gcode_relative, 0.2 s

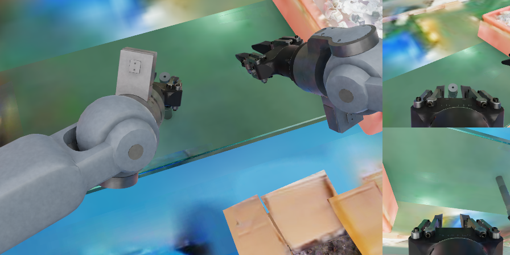R 610 -274 142, 71 19 -68, -25 97 0, 32. L 612 -124 134, 63 -36 -68, -50 -87 0, 32. Camera 118 -4 911, 44 -15 -88, -32 -95 0

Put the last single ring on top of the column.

T1 G91 G1 X0.0 Y0.0 Z0.0 A0.0 B0.0 C0.0 S33.2
T2 G91 G1 X-13.7 Y7.5 Z18.6 A0.0 B0.0 C0.0 S33.5
